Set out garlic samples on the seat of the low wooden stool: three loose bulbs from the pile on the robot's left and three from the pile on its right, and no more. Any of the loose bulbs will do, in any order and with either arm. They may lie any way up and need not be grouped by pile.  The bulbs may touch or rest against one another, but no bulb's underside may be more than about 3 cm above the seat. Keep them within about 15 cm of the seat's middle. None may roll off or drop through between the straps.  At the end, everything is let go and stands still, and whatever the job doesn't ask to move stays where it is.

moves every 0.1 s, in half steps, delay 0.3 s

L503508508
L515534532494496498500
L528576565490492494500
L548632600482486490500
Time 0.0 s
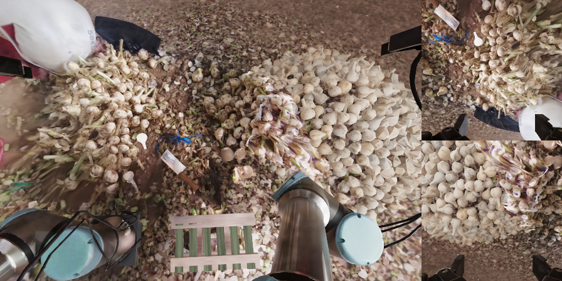C570 R595585328498587549400500496088 L389586319498588548400500497088

L564690628476478487500
L554664606479482490500
L562710608475478489500
L566754600471474488500
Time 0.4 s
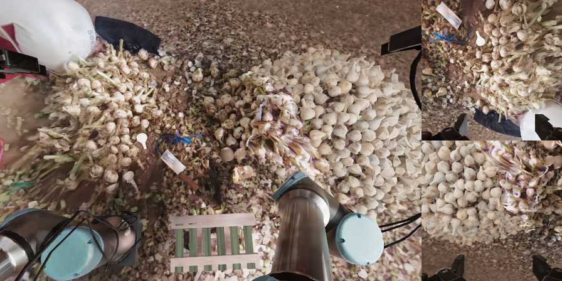C570 R595585328498587549400500496088 L392594326499590544400502494088

L553712576477478490500
L555758567472472489500
L538694541480480493500
L542740528474474493500
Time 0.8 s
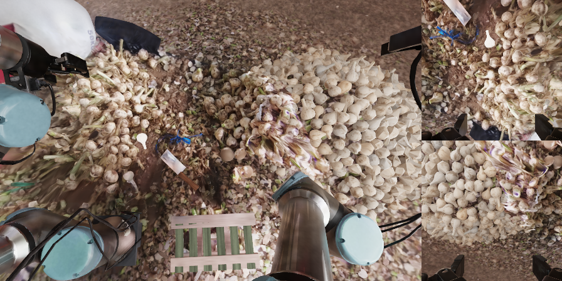C570 R595585328498587549400500496088 L400618340500594535401505484088

L540776506470470492500
L532730496476474495500
L530754475473470495500
L522758450471470496500
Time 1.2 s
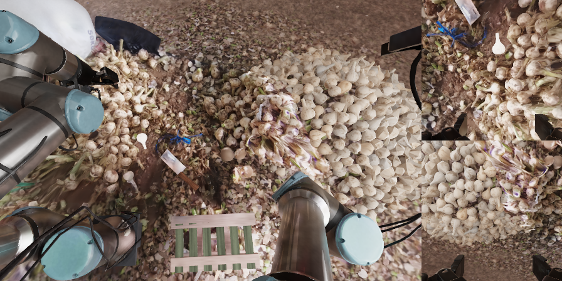C570 R595585328498587549400500496088 L405646346500597525404507474088

L515704455477476496500
L511704438476474497500
L507688429477476499500
L502670425479478500500
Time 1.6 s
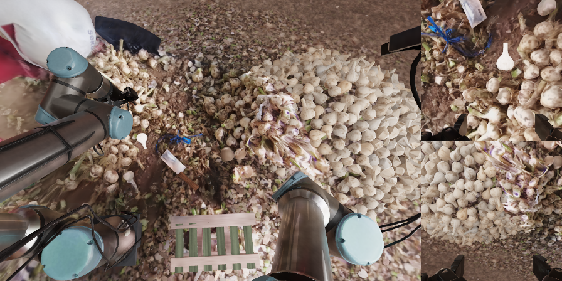C570 R595585328498587549400500496088 L409676344500599514408505461088

L501634435482482500500
L500590452487488499500
L499552470493492499500
L500528484
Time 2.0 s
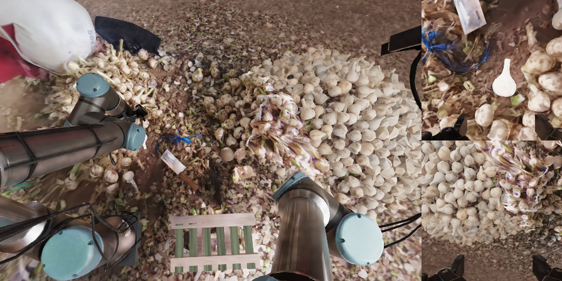C570 R595585328498587549400500496088 L410699337500600504412502452088

L501514493
L501506496
hold
hold
